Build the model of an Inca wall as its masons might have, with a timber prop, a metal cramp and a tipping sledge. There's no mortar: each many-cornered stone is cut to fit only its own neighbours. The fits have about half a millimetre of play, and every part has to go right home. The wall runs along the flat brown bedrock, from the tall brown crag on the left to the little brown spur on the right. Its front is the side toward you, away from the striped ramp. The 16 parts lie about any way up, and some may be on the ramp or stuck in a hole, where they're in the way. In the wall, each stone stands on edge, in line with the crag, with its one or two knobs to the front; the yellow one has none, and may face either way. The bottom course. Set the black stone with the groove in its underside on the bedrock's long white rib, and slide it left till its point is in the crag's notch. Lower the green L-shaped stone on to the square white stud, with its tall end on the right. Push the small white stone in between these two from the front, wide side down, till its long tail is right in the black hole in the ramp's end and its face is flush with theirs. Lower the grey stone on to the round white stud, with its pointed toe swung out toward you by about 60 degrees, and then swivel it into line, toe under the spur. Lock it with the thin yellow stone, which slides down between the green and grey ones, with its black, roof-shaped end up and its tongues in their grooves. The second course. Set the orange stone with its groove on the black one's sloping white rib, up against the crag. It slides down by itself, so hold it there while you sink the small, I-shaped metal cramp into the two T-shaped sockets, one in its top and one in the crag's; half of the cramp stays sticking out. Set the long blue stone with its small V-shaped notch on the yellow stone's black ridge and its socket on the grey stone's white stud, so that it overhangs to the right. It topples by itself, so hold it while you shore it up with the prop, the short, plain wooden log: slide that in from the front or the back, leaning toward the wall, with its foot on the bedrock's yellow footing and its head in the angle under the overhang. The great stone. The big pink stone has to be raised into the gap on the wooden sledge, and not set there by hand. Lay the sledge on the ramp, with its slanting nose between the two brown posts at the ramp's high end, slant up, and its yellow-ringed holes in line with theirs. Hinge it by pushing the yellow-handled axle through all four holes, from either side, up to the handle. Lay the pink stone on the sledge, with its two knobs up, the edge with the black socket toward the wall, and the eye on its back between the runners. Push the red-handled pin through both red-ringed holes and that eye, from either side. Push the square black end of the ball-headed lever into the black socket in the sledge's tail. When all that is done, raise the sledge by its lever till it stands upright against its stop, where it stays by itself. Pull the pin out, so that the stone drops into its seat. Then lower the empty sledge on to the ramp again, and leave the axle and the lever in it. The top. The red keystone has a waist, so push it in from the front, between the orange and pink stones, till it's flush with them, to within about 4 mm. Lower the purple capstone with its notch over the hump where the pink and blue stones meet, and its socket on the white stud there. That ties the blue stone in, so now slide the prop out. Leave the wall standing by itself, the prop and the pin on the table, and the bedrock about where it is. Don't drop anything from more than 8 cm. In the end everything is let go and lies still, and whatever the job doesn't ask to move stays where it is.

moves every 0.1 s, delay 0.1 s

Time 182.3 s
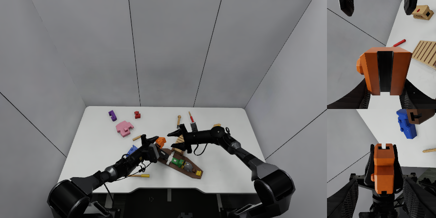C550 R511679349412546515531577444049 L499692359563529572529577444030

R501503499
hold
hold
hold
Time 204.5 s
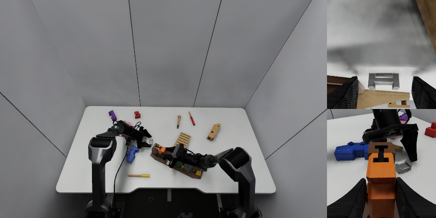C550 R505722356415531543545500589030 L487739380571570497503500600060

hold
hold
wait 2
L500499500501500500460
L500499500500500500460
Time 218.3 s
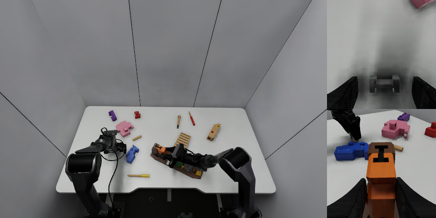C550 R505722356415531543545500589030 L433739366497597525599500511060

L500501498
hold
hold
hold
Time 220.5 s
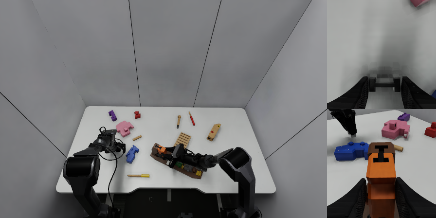C550 R505722356415531543545500589030 L433735364497597524599501511036

L501494503
L500496502
L500498501
hold
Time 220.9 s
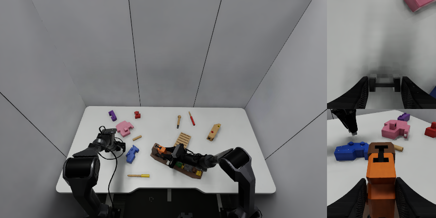C550 R505722356415531543545500589030 L433733365497597525599500511036

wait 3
L511489501502503500490
L522478502503506500490
L536465502505510500490
L545457500506513499490
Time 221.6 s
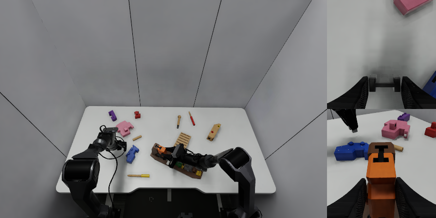C550 R505722356415531543545500589030 L437728365498596527600500507036

L550455497506514499490
L551456494506514499490
L554460492504515499490
L556463491502515499490
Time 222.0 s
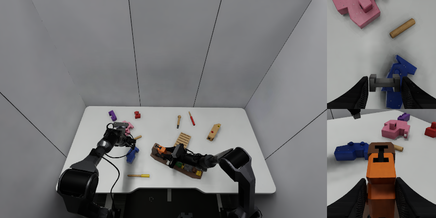C550 R505722356415531543545500589030 L454713365505594534599498490036

L552474492500514500490
L547483493498512501490
L543489495497511502490
L528497497498507502490
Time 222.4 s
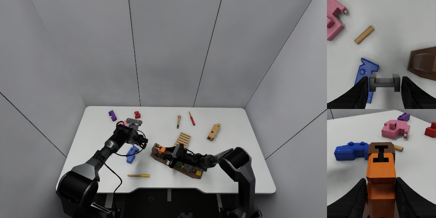C550 R505722356415531543545500589030 L471703363512593534596497474036

L529505498496507503490
L533509499495508504490
L541511499494510504490
L530509499495507503490
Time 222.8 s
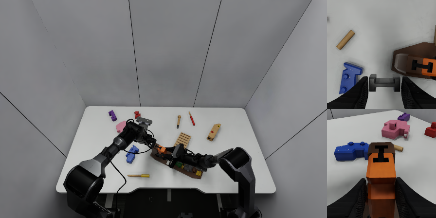C550 R505722356415531543545500589030 L482702362514595529593498464036

L527511497496506503490
L526512496496505503490
L527513495496506503490
L524513495496505503490
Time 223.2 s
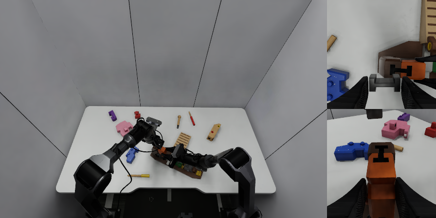C550 R505722356415531543545500589030 L490704361514596525591498458036

L518511496497504503490
L511513498498502503490
L506514498
L503515499
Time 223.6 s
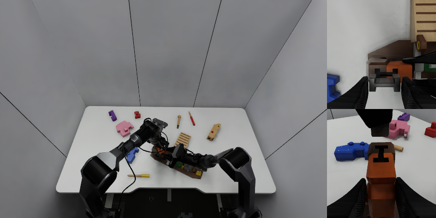C550 R505722356415531543545500589030 L497707360513597521588498453036

L503516500
L503517500
L502517499
L501517499
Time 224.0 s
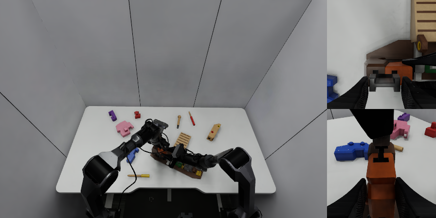C550 R505722356415531543545500589030 L497709360513597521588499453036

L501514499
L501512499
L501510500
L501509500
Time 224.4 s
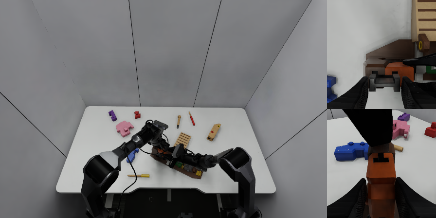C550 R505722356415531543545500589030 L497710360513597521588499453036

L501509499
L501509499
L501507499
L501505500
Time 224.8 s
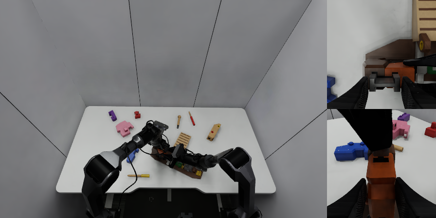C550 R505722356415531543545500589030 L497712360512597521588499453036

hold
hold
hold
hold
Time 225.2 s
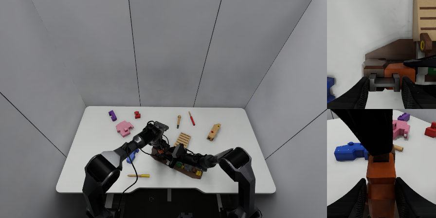C550 R505722356415531543545500589030 L498713360511597521588500453036

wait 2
L500501499
L499502499
hold
L500501500
L499501500
L499501500
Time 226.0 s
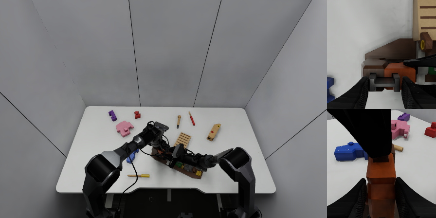C550 R505722356415531543545500589030 L498713360512597521588500453036

L499502500
L499503499
L499504499
L499505499
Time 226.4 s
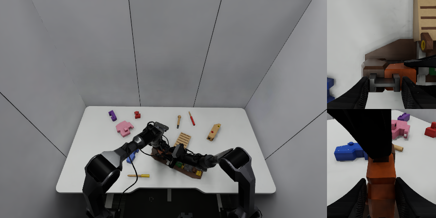C550 R505722356415531543545500589030 L498714360512597521588500453036

L499505499
L499506499
L500507500
L500506500
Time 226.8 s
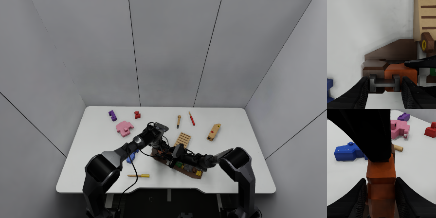C550 R505722356415531543546500589030 L498715360512597522588500453036

L500504500
L500503500
L500503500
L500502500
L500502500
L500502500
L500502500
L500502500
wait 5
R499501500500499500514 L500501500500500499540
R499501500500499500508 L500501500500500499540
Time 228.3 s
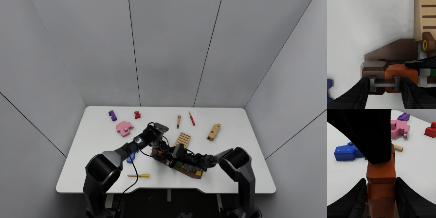C550 R505722356415531543546500589030 L498716360512597521588500453039

R499501500500500500506 L499501500500500500540
L498499499499500500523
R502499502 L498498498499500501508
R502499502 L499498497
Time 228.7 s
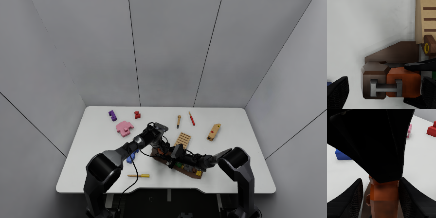C550 R504723356415531543545500589038 L498716361512597522589499454083

R502499501 L500498496
R502499501 L500498497
L500498497
R513495495 L496487496500499500500
R525491490 L492475495501497500500
R530481499503504497500 L485473499503491500500
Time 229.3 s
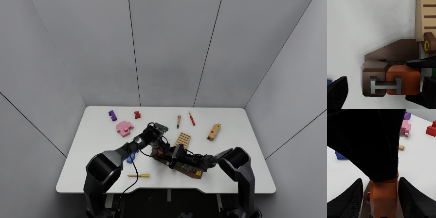C550 R505723356415531543545500589038 L497716360512597521589500453085

R528474510506508494500 L481473506507487498500
R524474516507509493500 L481478511509486498500
R525476519506511492500 L479482512509485498500
R527476520505513492500 L479484513509485498500
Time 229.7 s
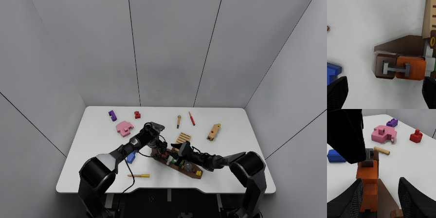C550 R513714357419531550550493586038 L493711358508597523593501462085

R527474520504514492500 L479484514510485497500
R529472518503514492500 L479484515510485497500
R530471516502514493500 L480485515511485496500
R531468515503514494500 L480485515511485496500
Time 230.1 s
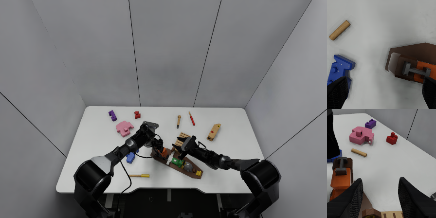C550 R522704364431534563562483577038 L485708360503595530598504479085

R522478511502510496500 L486487513509490497500
R522477508501510497500 L487490514508489497500
R526473505500511497500 L487493516508488497500
R531467505500513497500 L484494518509486497500
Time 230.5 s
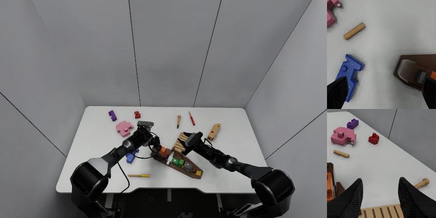C550 R530696366440535572569478569038 L481707362499593536600504492085

R523476504500510498500 L488493515508490497500
R523478499499509499500 L489497517508490498500
R526475495498509499500 L488501519507488498500
R531470493498511499500 L486505522508486498500
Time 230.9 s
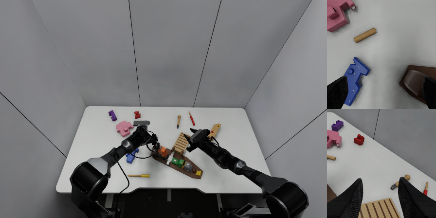C550 R538687366449536578576476561038 L477708365495591540600503505085

R523478495498508500500 L489504517506490498500
R522480491497508500500 L490508519506490498500
R524478485496508501500 L490512521506488499500
R528473481496508502500 L488516524506486499500
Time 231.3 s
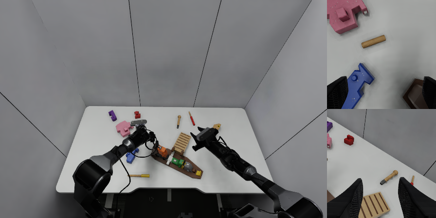C550 R545679363456538582581477554038 L473711369490590543598503518085

R520480486497506501500 L491510520505490499500
R518483482496505502500 L492513522505490498500
R519482476495504502500 L492518525506489498500
R522479471494505503500 L491524529507487498500
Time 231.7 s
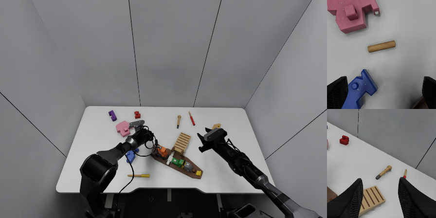C550 R552672357461539583585480549038 L470718373483589542595504530085

R516485479496503502500 L494514523506490498500
R514487476496502503500 L494514522506492498500
R514487470495501503500 L494516522506492498500
R515485463494500504500 L493522524506490498500
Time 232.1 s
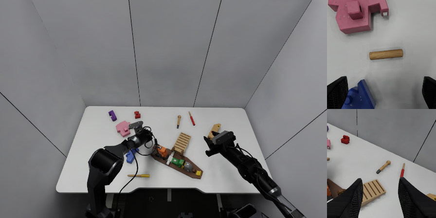C550 R556667350462541583587484548038 L468726377477588542592505540085

R510490473495500503500 L495514520505493498500
R508492471496498502500 L498504515504496497500
R507492466496497503500 L500496512504499497500
R508490459495496503500 L501493511504500497500
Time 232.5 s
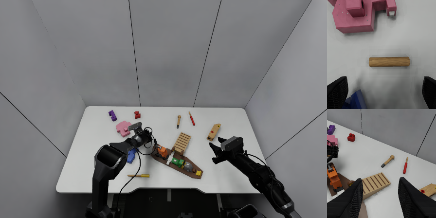C550 R560663338459544580587491549038 L466733381473587541588504547085

R505493470496497503500 L501494510504500498500
R504497469497496502500 L501493510504500498500
R503499464497495502500 L501494508503500498500
R503502457496494502500 L501496505
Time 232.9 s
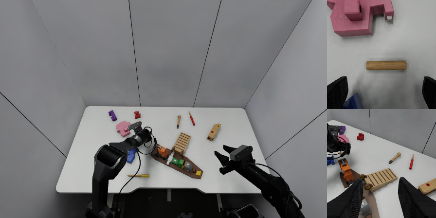C550 R562659327454543578585495552038 L466733382475587543588502548085

R502504469496495501500 L500497502
R502517475496496501500 L500498501
R501528476497496501500
R500535474496495501500
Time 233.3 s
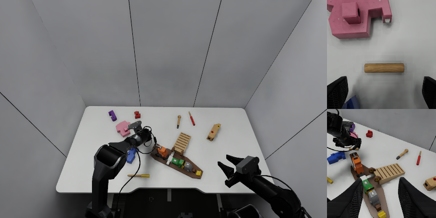C550 R562661316450543575582497557038 L466732383475587544588501548085

R500541482497496501500
R501543491
R502540498
R502530501
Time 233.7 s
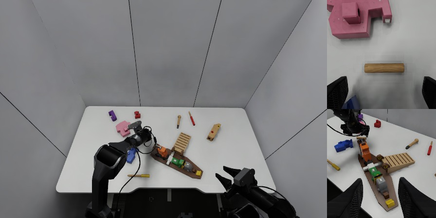C550 R562674310446545571579500561038 L466732383475587544588501548085

R502523501
R501519501
R501517501
R501515500
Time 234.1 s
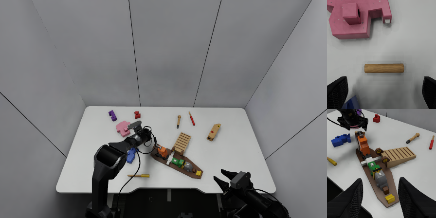C550 R562682311446545571580500560038 L466732383476586544588501548085

R501512500
R501511500
R501510500
R501510500
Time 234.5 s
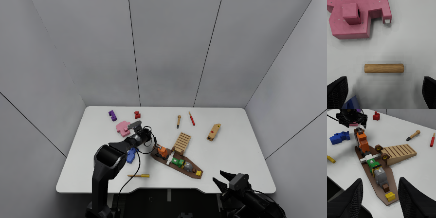C550 R562686311446545571580500560038 L466732383476586544588501548085

R501510500
R501507501
R500504501
hold
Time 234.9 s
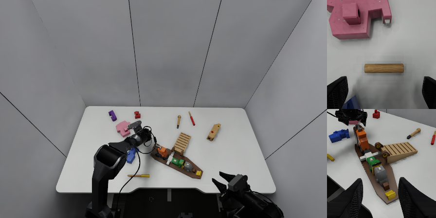C550 R562689311446545571580500560038 L466732383476586544588501548085

hold
hold
hold
hold
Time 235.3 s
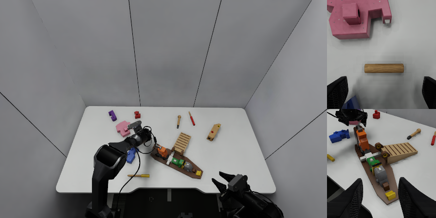C550 R562689311446544571580500560038 L466732383476586544588501548085

hold
hold
hold
L497507504
L495512508500499501500
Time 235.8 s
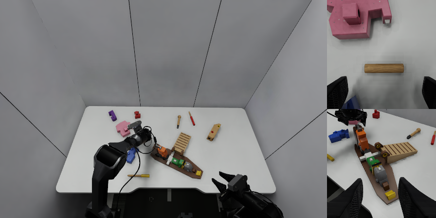C550 R562689311446545571580500560038 L466732383476586544588501548085

L495512508
L496515507
L496516506
L496517505
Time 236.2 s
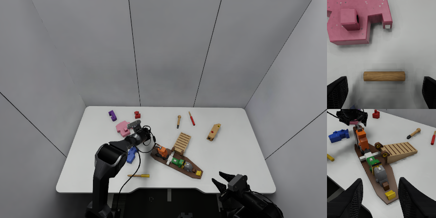C550 R562689311446545571580500560038 L464734386475586545588501548085

L497514503
L498513503
L498513503
L498513503
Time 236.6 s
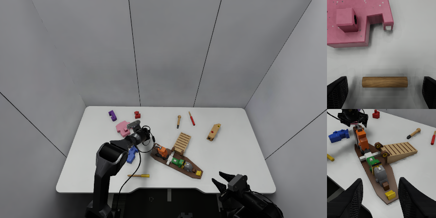C550 R562689311446545571580500560038 L463737388475586545588501548085

L498514503
L498513502
L499511501
L499508500
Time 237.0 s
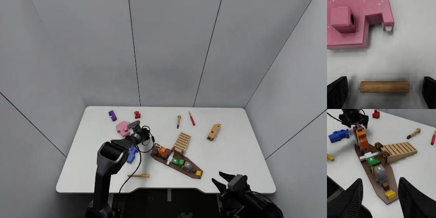C550 R562689311446545571580500560038 L463739389475586545588501548085

L500507500
L500507499
L500507499
L500506499
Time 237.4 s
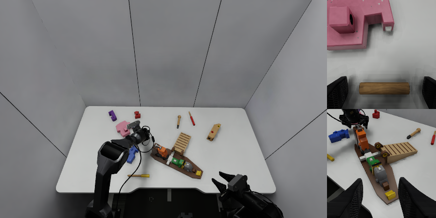C550 R562689311446545571580500560038 L463740389475586544588501548085

L500503499
hold
hold
hold
L500500500501500500460
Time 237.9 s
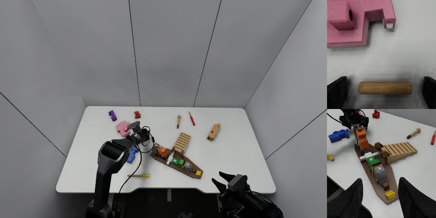C550 R562689311446545571580500560038 L463741389474586544588501548085

L500500500501500500460
L500500500500500500460
L499501498499500500460
L499501498499500500460
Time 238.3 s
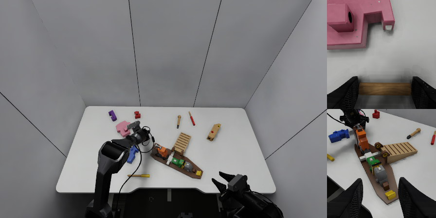C550 R562689311446545571580500560038 L463741389475586545587500548059

L500501499500500500460
L500495499
L500488499
L500483499
L500477500
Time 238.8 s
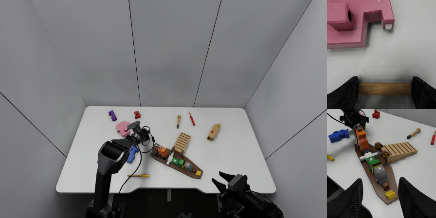C550 R562689311446545571580500560038 L463740389475586544588501548059

L499480501
L499485502
L499491501
L499492501
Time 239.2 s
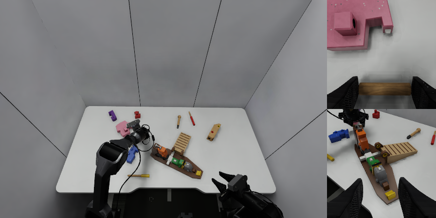C550 R562689311446545571580500560038 L463737389475586544588501548059

L499492501
L499492501
L499493501
L500496501
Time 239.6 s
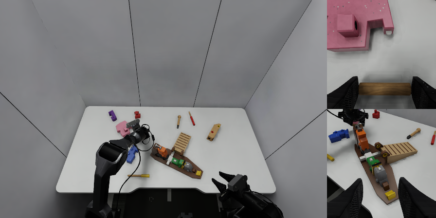C550 R562689311446545571580500560038 L463736389475586544587501549059

L500498501
hold
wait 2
R504490515503505500494 L509490494503502493490
R507480529507510501494 L519480489505503487490
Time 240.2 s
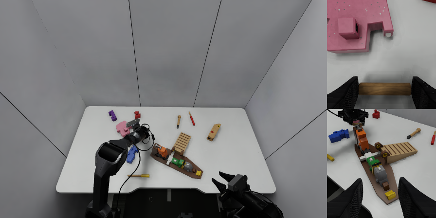C550 R562689311446545571580500560038 L463735389475586545587500549059

R506472538510511503500 L523477485506503484490
R503466539512510504500 L525479485506504484490
R500465538513508504500 L523482484506504485490
R500473528510506503500 L518489488504503489490
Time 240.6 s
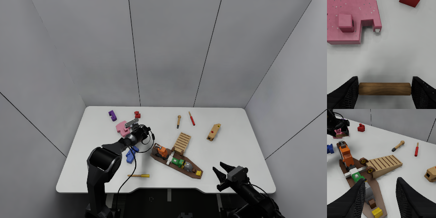C550 R564682322455536581587497550033 L468726385489585551587484546059

R495467525512503505500 L520484485505503486490
R489461525515500506500 L524478480507503482490
R484461524515498506500 L527473475508503479490
R482466522513497505500 L529472474508504477490
